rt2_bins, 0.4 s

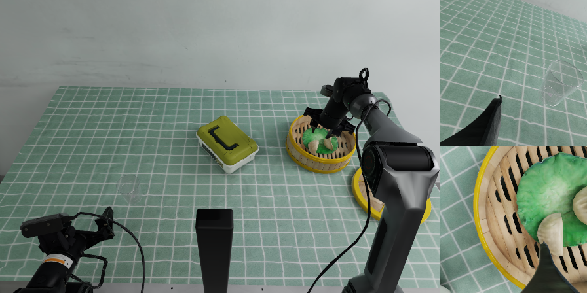R 480 -313 110, 27 -2 -96, -43 -90 -10, 38. L 171 307 130, 92 3 -39, 12 -97 22, 100. Camera -128 -4 739, 65 1 -76, 1 -100 1

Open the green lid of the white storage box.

0 129 128 129 128 128 128 156 128 128 128 128 128 128 0
